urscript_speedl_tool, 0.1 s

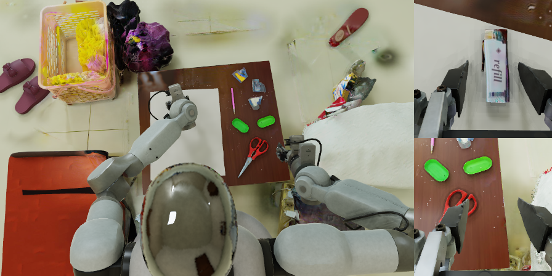R 270 1209 377, -5 77 63, 100 3 5, 49. L -151 1381 631, -18 83 53, 95 0 32, 51. Camera 1397, -1 95 31, 100 1 0

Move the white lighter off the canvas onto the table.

speedl(in_tool([0.000, 0.000, 0.000, 0.00, 0.00, 0.00]), a=5) # right
rq_move(119) # right
speedl(in_tool([-0.004, 0.008, 0.014, 0.00, 0.00, 0.00]), a=5) # left
rq_move(116) # left
